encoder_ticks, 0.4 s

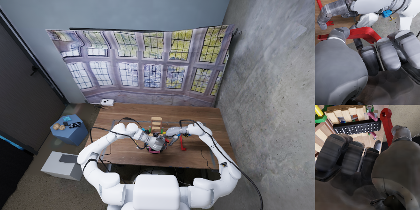R joints -23 -61 -32 -111 15 33 58, 383 -72 275, -34 23 -91, -62 -78 3, 34, tips -54 -147 233, -51 -190 233, -23 -147 130, -4 -151 127, 16 -156 123. L joints 6 54 35 -135 97 -60 38, 363 -49 351, 67 -60 -43, -63 -77 9, 12, tips -64 156 220, -65 177 221, -30 149 127, -9 149 125, 11 154 120. Camera -87 5 1293, 65 0 -76, 2 -100 1
1782,1352,1689,787,2222,2422,2713,34,-54,-147,233,-51,-190,233,-23,-147,130,-4,-151,127,16,-156,123,2121,2662,2443,510,3152,1366,2481,12,-64,156,220,-65,177,221,-30,149,127,-9,149,125,11,154,120

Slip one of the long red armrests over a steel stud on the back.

1780,1354,1687,788,2220,2426,2713,33,-54,-147,233,-51,-190,233,-23,-147,130,-4,-151,127,16,-156,123,2106,2672,2458,506,3142,1374,2472,0,-64,155,220,-64,176,221,-30,149,127,-9,149,125,11,154,120
